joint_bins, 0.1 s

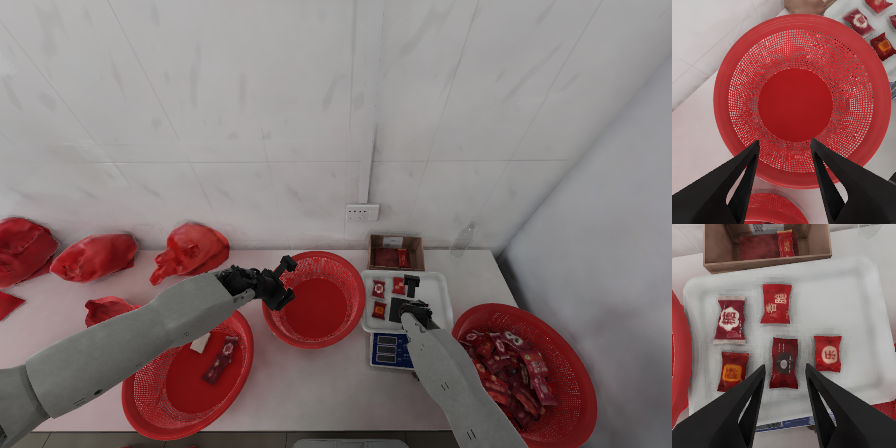R joints 7 -12 20 102 -52 -47 -54, 489 -153 130, 49 -12 -86, -20 -98 3, 48. L joints 30 60 -63 -103 52 41 4, 517 218 190, 35 -35 -87, -71 -71 0, 61. Torso joints -113. Base. Camera 159 61 912, 66 0 -75, 0 -100 0

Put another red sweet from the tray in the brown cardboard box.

129 130 126 128 130 127 129 138 128 128 128 128 128 128 128 172 128 128 128 128
